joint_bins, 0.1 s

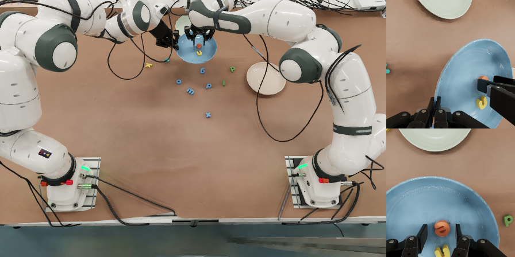R joints 36 50 7 -59 -7 110 43, 593 -28 155, 0 0 -100, -1 -100 0, 45. L joints -23 31 -10 -101 -38 142 -2, 574 82 145, 0 -52 -85, -1 -85 52, 5. Camera -264 29 1087, 40 -2 -92, -2 -100 1

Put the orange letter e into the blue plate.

125 117 128 115 129 130 126 131 128 128 128 128 128 128 128 1
